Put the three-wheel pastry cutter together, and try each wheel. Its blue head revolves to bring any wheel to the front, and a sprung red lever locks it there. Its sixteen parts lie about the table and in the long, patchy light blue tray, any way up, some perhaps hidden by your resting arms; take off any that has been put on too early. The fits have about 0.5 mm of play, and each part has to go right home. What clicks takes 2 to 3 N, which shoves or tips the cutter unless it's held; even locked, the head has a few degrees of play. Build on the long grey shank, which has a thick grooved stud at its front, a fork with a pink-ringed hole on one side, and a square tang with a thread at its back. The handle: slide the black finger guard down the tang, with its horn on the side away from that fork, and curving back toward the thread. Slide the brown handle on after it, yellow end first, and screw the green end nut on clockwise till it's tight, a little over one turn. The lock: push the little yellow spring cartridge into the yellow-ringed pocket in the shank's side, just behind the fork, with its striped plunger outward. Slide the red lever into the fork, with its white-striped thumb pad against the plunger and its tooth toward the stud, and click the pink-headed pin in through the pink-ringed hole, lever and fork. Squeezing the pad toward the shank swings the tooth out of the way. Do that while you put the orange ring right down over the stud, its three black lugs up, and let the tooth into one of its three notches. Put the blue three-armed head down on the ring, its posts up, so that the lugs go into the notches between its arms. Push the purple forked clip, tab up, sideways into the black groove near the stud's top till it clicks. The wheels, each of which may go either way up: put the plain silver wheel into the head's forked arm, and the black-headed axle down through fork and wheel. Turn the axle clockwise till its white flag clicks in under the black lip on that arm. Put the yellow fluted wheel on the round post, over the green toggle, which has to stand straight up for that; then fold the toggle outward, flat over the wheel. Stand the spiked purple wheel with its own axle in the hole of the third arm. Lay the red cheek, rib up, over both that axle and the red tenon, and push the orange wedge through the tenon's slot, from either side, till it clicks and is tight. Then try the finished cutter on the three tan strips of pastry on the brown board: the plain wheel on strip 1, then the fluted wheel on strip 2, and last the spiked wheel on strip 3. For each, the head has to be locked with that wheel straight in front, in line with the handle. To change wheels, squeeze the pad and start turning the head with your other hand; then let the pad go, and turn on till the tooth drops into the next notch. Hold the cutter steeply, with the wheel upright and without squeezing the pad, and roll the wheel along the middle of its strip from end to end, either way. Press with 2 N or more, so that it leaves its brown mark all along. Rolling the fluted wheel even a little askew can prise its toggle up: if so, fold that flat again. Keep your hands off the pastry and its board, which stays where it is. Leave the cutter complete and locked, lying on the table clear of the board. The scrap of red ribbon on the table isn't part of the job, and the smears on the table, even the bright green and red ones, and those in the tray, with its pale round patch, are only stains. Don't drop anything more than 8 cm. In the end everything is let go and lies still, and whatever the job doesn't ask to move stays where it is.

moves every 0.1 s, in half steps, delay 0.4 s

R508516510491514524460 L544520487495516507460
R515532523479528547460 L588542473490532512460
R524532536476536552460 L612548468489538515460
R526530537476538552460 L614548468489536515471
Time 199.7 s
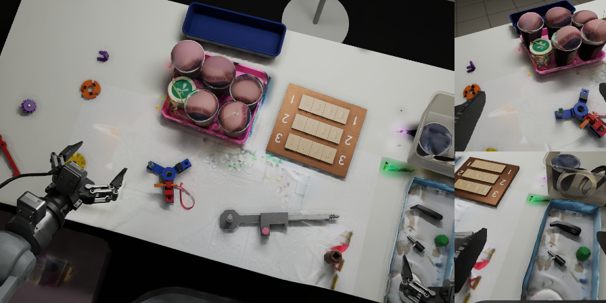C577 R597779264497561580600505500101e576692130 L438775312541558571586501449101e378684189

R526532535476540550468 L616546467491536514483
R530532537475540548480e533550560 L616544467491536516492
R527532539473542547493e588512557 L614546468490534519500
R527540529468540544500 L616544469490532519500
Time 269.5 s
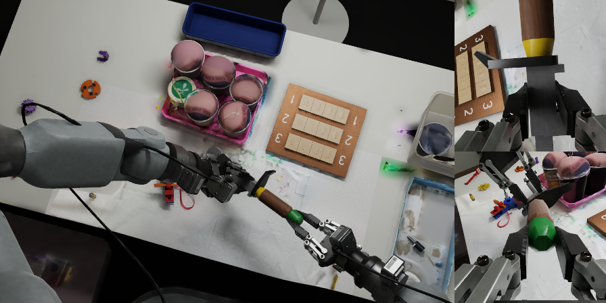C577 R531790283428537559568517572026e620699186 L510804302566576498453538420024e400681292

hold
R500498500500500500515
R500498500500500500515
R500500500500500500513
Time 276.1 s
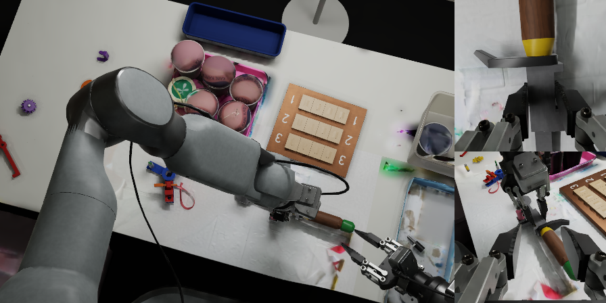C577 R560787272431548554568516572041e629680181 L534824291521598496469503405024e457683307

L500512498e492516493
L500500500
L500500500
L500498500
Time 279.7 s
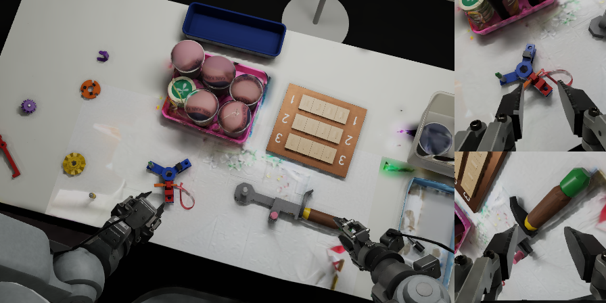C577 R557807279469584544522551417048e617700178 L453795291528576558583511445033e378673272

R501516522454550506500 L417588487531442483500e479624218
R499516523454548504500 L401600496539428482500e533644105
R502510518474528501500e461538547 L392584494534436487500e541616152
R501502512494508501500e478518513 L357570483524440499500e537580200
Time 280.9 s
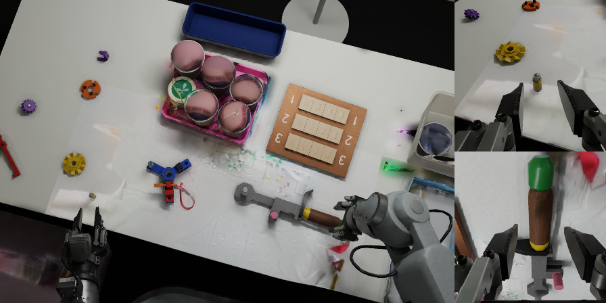C577 R556814284476597510466501406048e600720194 L420816290492550586600500510033e381702213

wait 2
R494518501 L497512513498502500500
R488532502498498500500 L495522526498506498500
R486538501498496498500 L493524532498506500500
R492526502e474516501 L492516522e511506475
R494520501e474516495 L497512517498502500500e514508462
R492520500 L492512512
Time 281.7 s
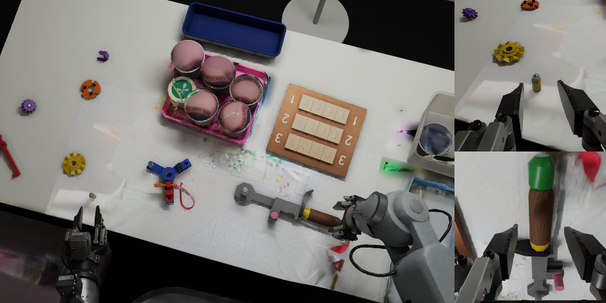C577 R554817285475597509467500406048e598722195 L420818293495551586600499507033e381702212

R495520497 L491510514
R496518499 L497510513
R494518499 L501510512e519512472
R493516497 L498510511e521512463
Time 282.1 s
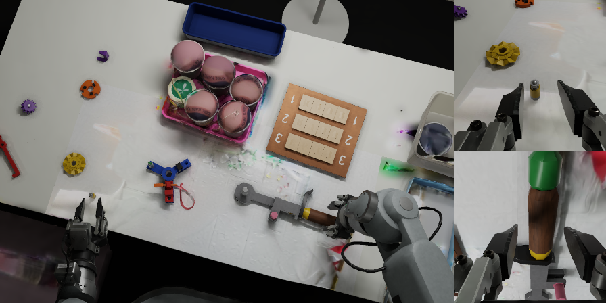C577 R553821285476597508468500405048e595724196 L420820296496552585600499506033e383704211

R496512499 L493508506
R496510501 L491508506
R496508501500498500460e485508495 L499506504500502500467
R496504501502498500460e487506495 L500502502500502500467e509504486
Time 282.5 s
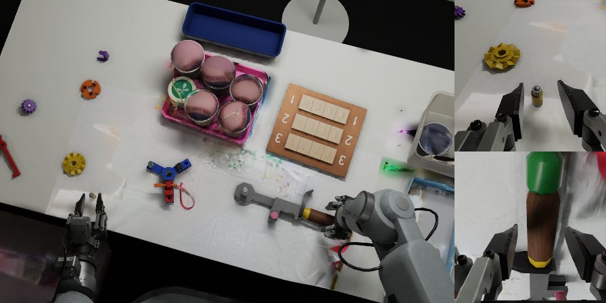C577 R553824285476597508468500405048e593725196 L420822298496552585600498505033e384705209

R498502498500500500463 L500502500500500500477e507502484
R499502496500500500474 L498502498500498500492
R499502496500500500474 L500502498500500500492
R499502496500500500474 L500502498498500500492
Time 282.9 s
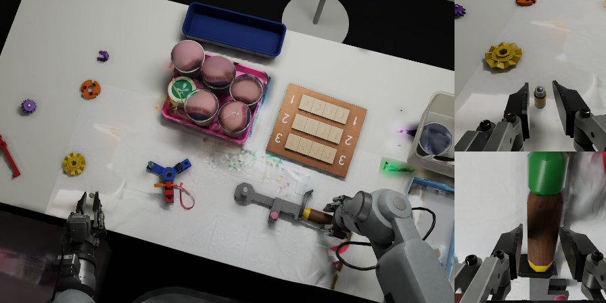C577 R552825286476597509469501405028e592726196 L419822300497552585600499504008e386706206

R499502496
R499502496
R499502496
hold
hold
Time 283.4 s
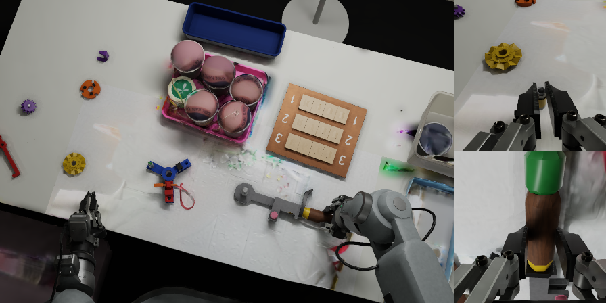C577 R552825286476597509469501405028e591726196 L419822299497552585600499505008e386706205

hold
L502464500499504504492
L504426499497508507492
L525400501494530518492
L542398497488548529492e418390546
L554402493487558533492e425382571
L563406491485560536492
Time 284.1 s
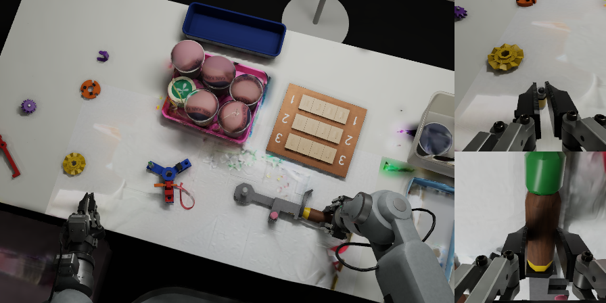C577 R552825286476597509469501405028e591726196 L418817299497554584600502503008e381699207

L575422488487560537492
L591432487491562535492
L604450480495564534492
L613460482499564533492
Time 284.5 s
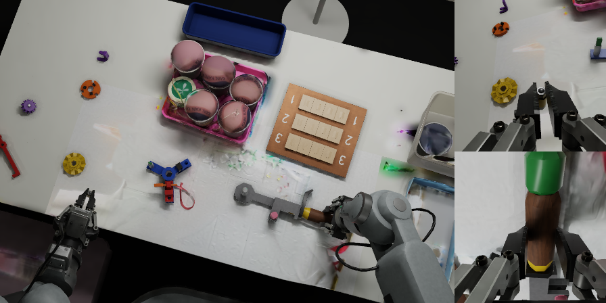C577 R552825286476597509469501405028e591726196 L425799297512564576590526464008e368680218

L616472479501562533492
L617476483503562532492e508526527
L619482485507562531492e516548525
L621486484509562533492
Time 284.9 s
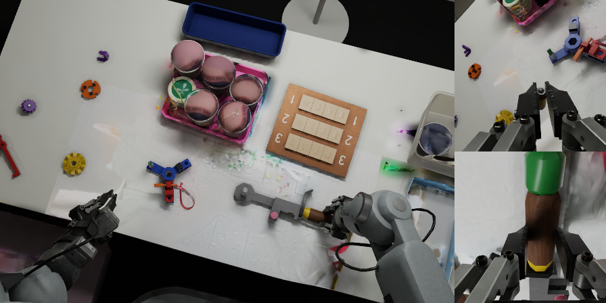C577 R552825286476597509469501405028e591726196 L443790293525573564555544429008e364669231

L621492483511562532492
L625490484513562530492
L623494482515560532492
L621496481517560533492e569618498
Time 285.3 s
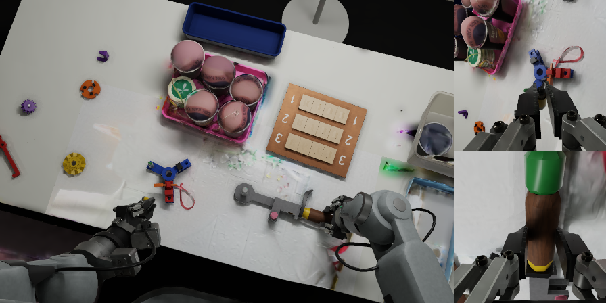C577 R552825286476597509469501405028e591726196 L464788288531579553504554416008e367677235

L623500482518562537492e586616537
L627506481518562539492
L625516482520560537492
L619526481520560537492
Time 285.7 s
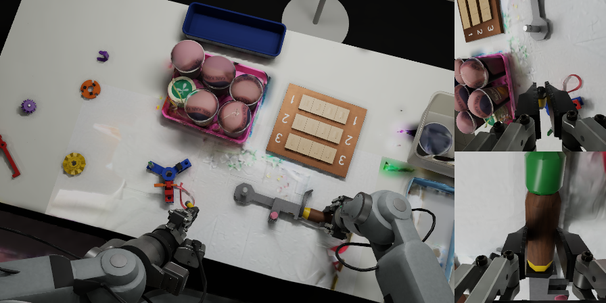C577 R552825286476597509469501405028e591726196 L489787284532583546450556434008e379699239

L603546482519560541492e624576547
L593560486519558543492e628562542
L571588489520556545492
L558604494520556547492
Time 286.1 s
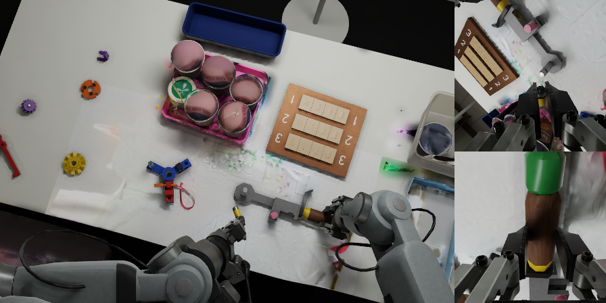C577 R552825286476597509469501405028e591726196 L513791280529585544415544471008e401717248

L536614498518548545492
L531610504517544541492
L517596513512526526492
L508582519506510511492
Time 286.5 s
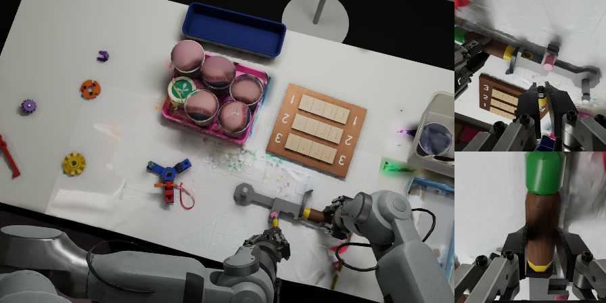C577 R552825286476597509469501405028e591726196 L526805277521587545402520508008e421726255

L497546517503502505493
L496516509e510498510
L504500501e506496511
L503498503
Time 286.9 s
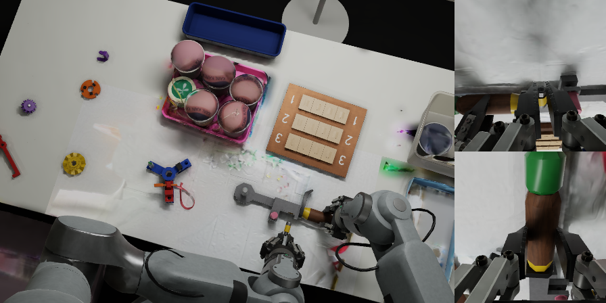C577 R552825286476597509469501405028e591726196 L531824278515586548404501528008e436729259

L503498503
L501498504
hold
hold
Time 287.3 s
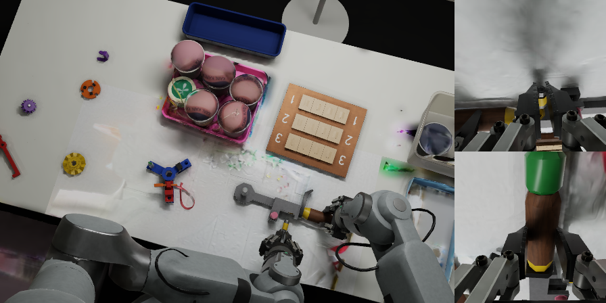C577 R552825286476597509469501405028e591726196 L531826279514586548404500529008e437729259

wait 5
L505500505
L508502509498502500493
L508502510
L507500515
L509500514
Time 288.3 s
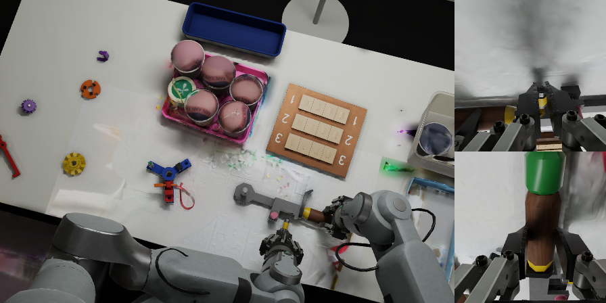C577 R552825286476597509469501405028e591726196 L531826280514586549404499529008e438729260

L506500509
L503500505
hold
hold
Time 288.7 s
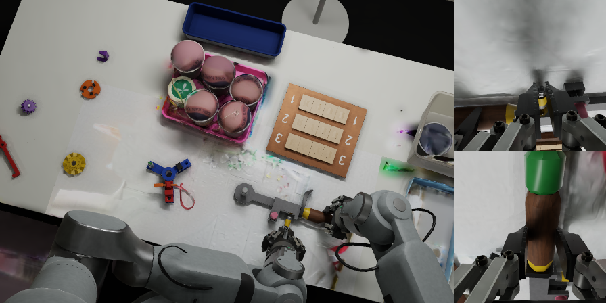C577 R552825286476597509469501405028e591726196 L533826282514587548404499530008e439729261

hold
L501500504
L503500505
L504498509
L505498513
L505500515
L505500515
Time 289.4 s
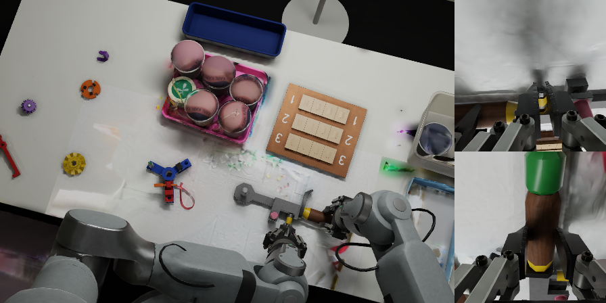C577 R552825286476597509469501405028e591726196 L533826283514587548404499529008e439729261

L500500500
R497500497 L500500500
R497500497
R497500497
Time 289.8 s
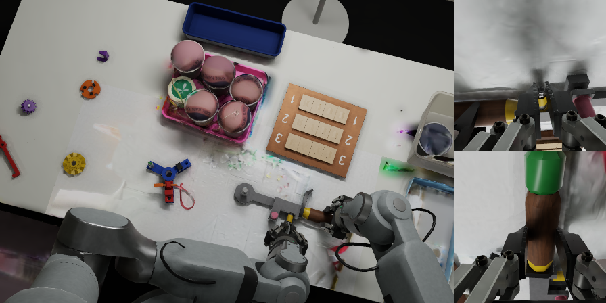C577 R553825286476597509469501405028e591726196 L534826284514587547404499530008e440729262

R497500497
R497500497
L499500494496500501493
L496502491492500502493
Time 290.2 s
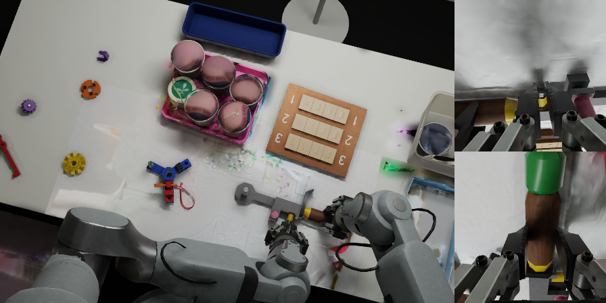C577 R553825286476597509469501405028e591726196 L534826284514587548404500529008e440729262

L496500493494500501493
L497502495
L498500498
hold
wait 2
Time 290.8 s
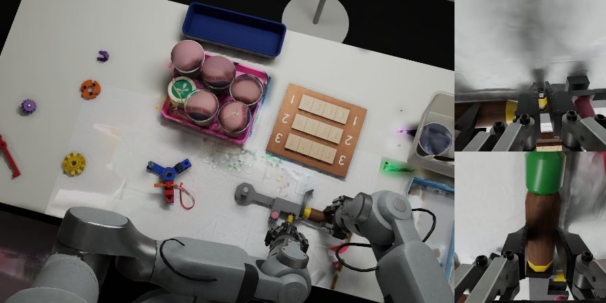C577 R553825286476597509469501405028e591726196 L534826283514588545404500529008e440728262

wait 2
L500502502
L501502506
L504500511
L505498515
L506498519
L500500500500500500492
hold
R496500499
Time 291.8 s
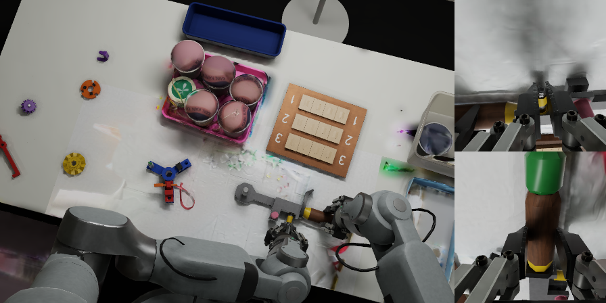C577 R553825286476597509469501405028e591726196 L534826283514589544405500530008e440728262

R496500499
hold
L500496500502500500492
L499492496506502501492
L499494494
L498500492
hold
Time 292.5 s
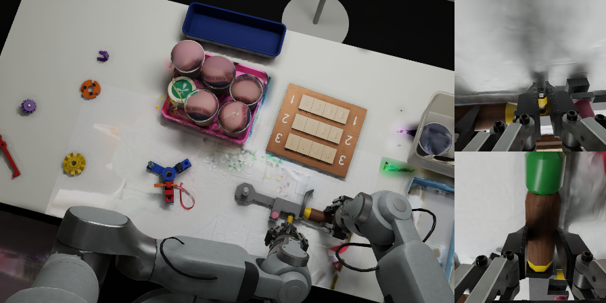C577 R553825286476597509469501405028e591726196 L534826283514588545405499530008e440728262

hold
hold
L502502498502498498492
L500504498503498497492
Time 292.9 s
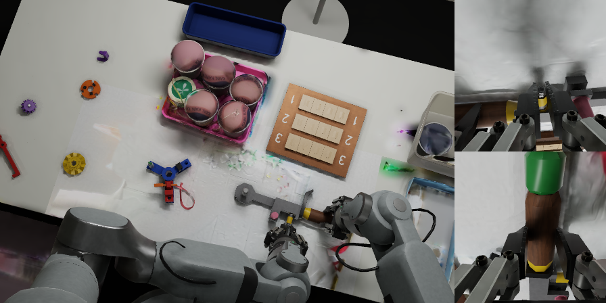C577 R553825286476597509469501405028e591726196 L533825283514587547405499530008e440729261

L499504494
L499504496
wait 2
L501502504
L501502506
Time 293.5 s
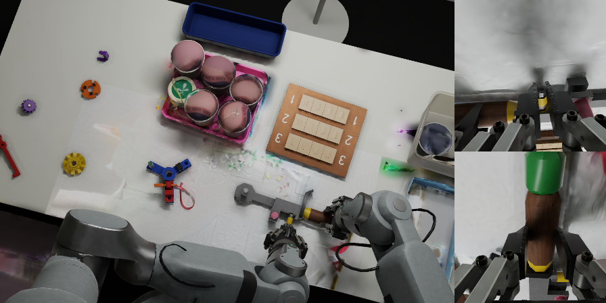C577 R553825286476597509469501405028e591726196 L533826282514587548405499530008e439729261

L504500511
L507500515
L508500517
L500500500
L500500500
hold
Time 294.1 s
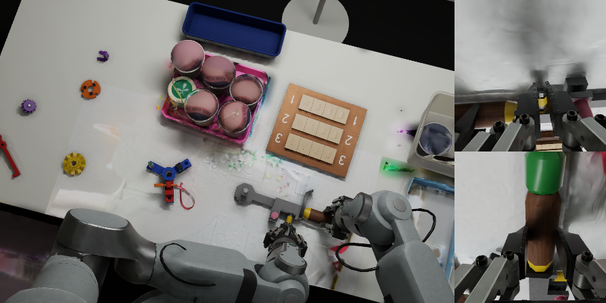C577 R553825286476597509469501405028e591726196 L534826283514587547405499530008e440729261

hold
hold
L499500496498500500492
L496500493
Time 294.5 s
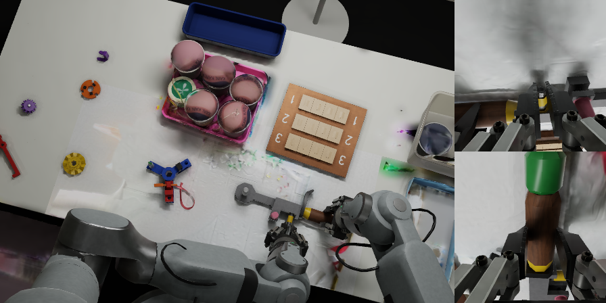C577 R553825286476597509468501405028e591726196 L534826283514587548405499530008e440729261

L497498495
L497500497
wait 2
L498498500
L498498502
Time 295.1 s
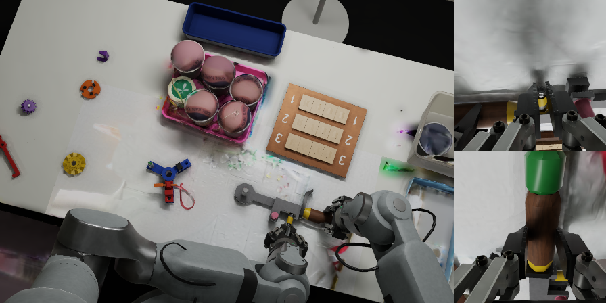C577 R553825286476597509468501405028e591726196 L534826283514587547405500530008e440729261

L499498506
L502498508
L502498510
L502500510
L504500511
L505500513
L505498513
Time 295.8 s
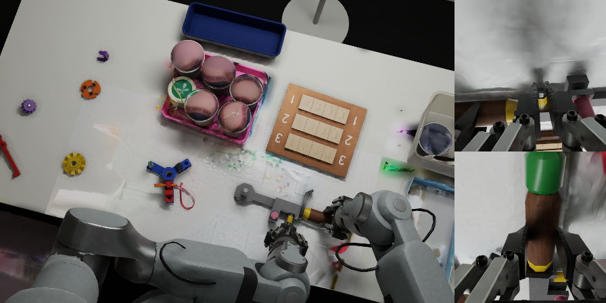C577 R552825286476597509468501405028e591726196 L534826283514587547405499530008e440729262

L505498513
L505498513
L505498513
L504498509
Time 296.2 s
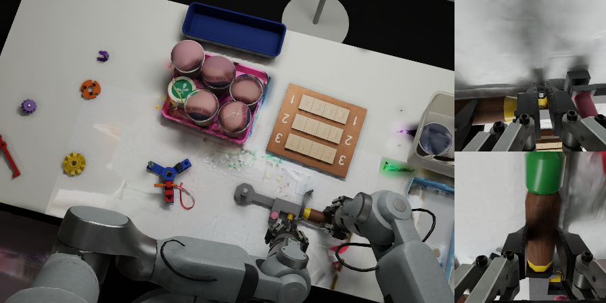C577 R552825286476597509469501405028e591726196 L534826285514587547405499530008e440728262

L504498507
L504498507
L504498507
L500500500
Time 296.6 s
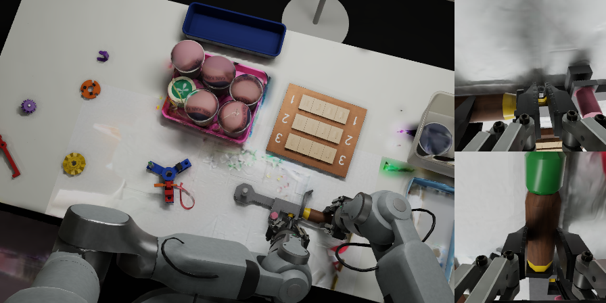C577 R552825286476597509469501405028e591726196 L534826286514587547405499530008e440728263

hold
hold
hold
hold
L500500500500500500514
L500500500500500500505
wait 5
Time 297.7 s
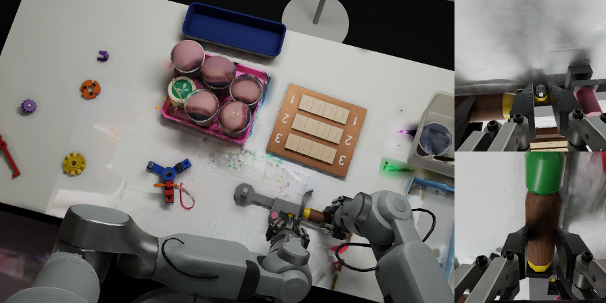C577 R552825286476597509469501405028e591726196 L534826286514587547405499530014e440728263

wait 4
L495468485
L491438467
L489408470499516496516
L485396479500530492516
L471416500508544488513
L467438501511556485500e394422568
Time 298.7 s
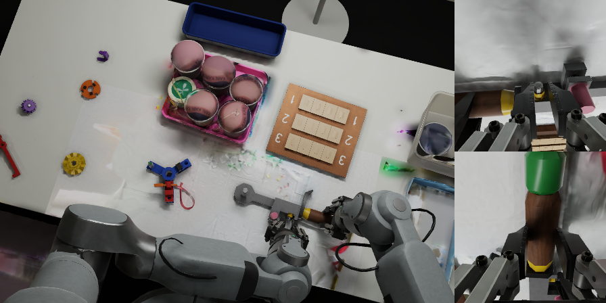C577 R552825286476597509469501405028e591726196 L533820284513587547404498529013e436727265

L451476502514562487500e391410564
L450492506517564486500
L446532505521560485500
L446558505523558485500
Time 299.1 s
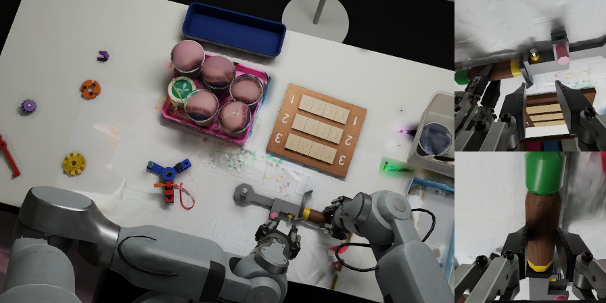C577 R552825286476597509469501405028e591726196 L529805282533584543417504556029e421718272

L456554503513534495500
L471528506505508503500
hold
L503498497
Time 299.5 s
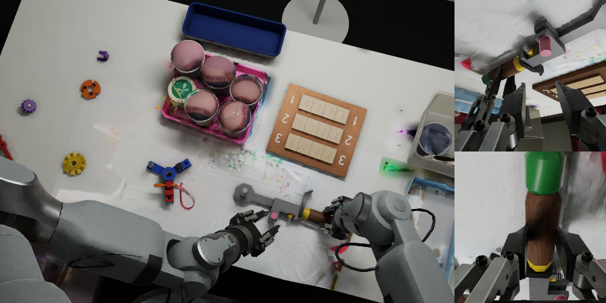C577 R552825286476597509469501405028e591726196 L522807283562571534450503587029e405704279

L503498497
L503498497
hold
hold
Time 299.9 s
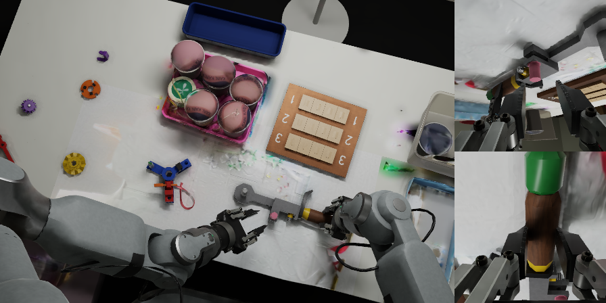C577 R552825286476597509469501405028e591726196 L519811284562571533453500588029e403702280

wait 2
L513514503502502498500
L522526508
L521532510502500498500
L512522510
L510520508
L510516508
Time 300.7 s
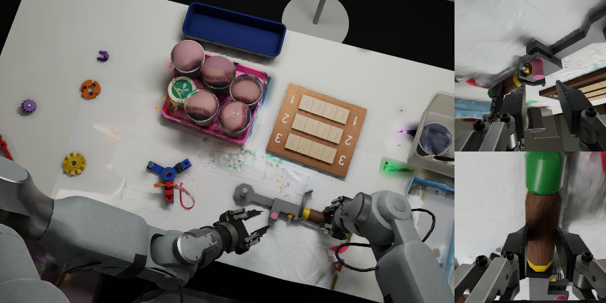C577 R552825286476597509469501405028e591726196 L522812284564570533454500589029e405703280

L510514508
L508514509
L508514509
L506512507
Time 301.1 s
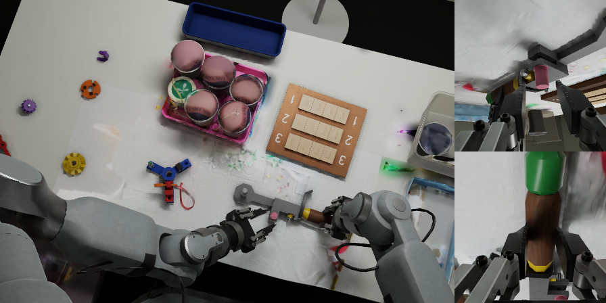C577 R552825286476597509469501405028e591726196 L525816286564569533454500589029e409706280

L503510505
L505510505
L503508503
L500504502
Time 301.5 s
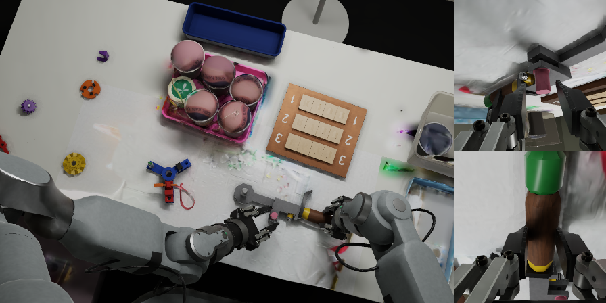C577 R552825286476597509469501405028e591726196 L527818287564569533454500589029e411708280

hold
hold
hold
hold
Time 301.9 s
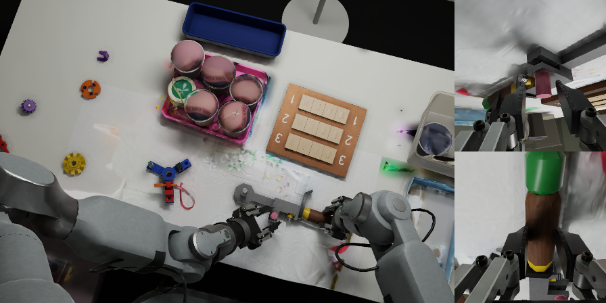C577 R552825286476597509469501405028e591726196 L527819287564569534454500589029e412708280

hold
L496502501
L494504499
L494504499502500500470
L494502499502500500470
L494502499500500502480
L495502497500502502487
L496502499500500500487
L496502499500500500487
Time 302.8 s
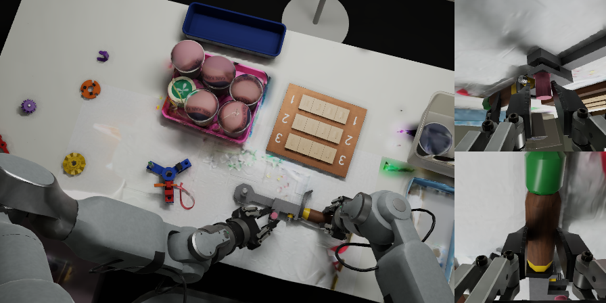C577 R552825285476597509469501405028e591726196 L527819287565568534454500589013e412708279

L496502499
L496502499
L496502499
L496502499
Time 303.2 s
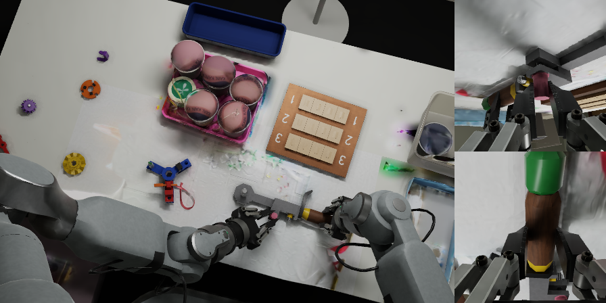C577 R552825285476597509469501405028e591726196 L527819287565568534454500589013e412708279

L498502498
L498502498
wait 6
L498496498
L498490498
R505500503 L500482500
R507500505 L502476502
R512502508 L507470505
R514502507 L509468504
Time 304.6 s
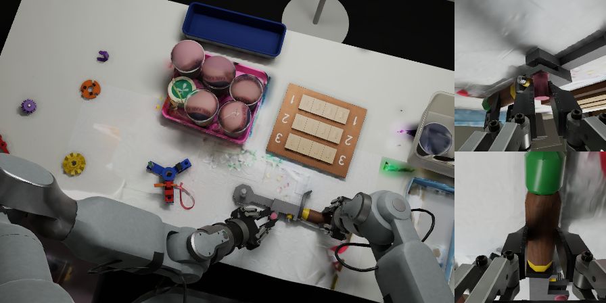C577 R551825285475597508469500405028e591726196 L526819287564569534454499589013e411708279

R514500507 L509468504
R514500507 L509468504
R514500507 L509478506
R514500507 L508486507
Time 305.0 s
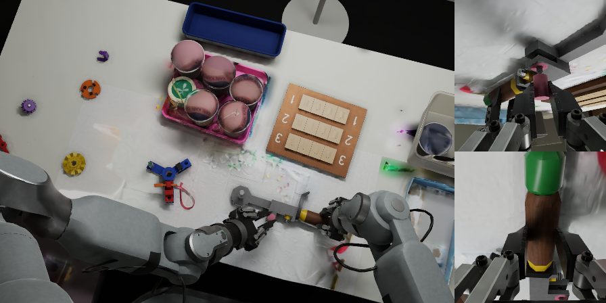C577 R550825285475596508469500405028e591726196 L525816286564569533454499589013e409706280

R514500507 L506492507
R514500507 L508492507
R514500507 L508492507
R514500507 L507492505
